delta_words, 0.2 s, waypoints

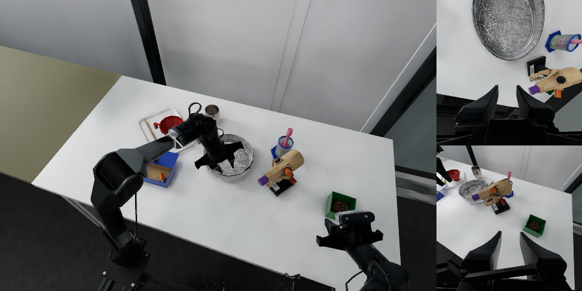R 326 718 241, -7 65 76, 100 0 9, 33. L 21 756 448, 33 94 -7, 91 -29 30, 35. Camera 928, 0 82 58, 100 1 0

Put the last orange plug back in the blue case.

R right 0 tipaway 0 open 1 L right 40 up 14 near 8 tipnear 1 tipright 3 open 1
